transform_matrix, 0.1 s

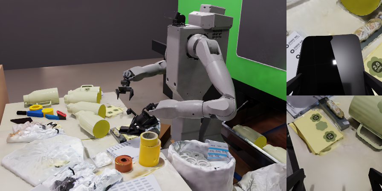R 429 -211 179, 36 70 -62, 89 -45 1, 89. L 501 171 111, 61 -34 -72, -50 -86 -1, 80. Camera 970 1699 925, -32 -88 -34, -94 34 0
right matrix: 0.273 0.893 0.359 0.429 0.558 -0.450 0.697 -0.211 0.784 0.010 -0.621 0.179; gripper: 0.089
left matrix: 0.614 -0.503 0.608 0.501 -0.368 -0.864 -0.343 0.171 0.698 -0.013 -0.716 0.111; gripper: 0.080

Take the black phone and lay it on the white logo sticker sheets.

right gripper: 0.090
left matrix: 0.667 -0.347 0.659 0.503 -0.251 -0.938 -0.241 0.192 0.702 -0.005 -0.712 0.098; gripper: 0.039
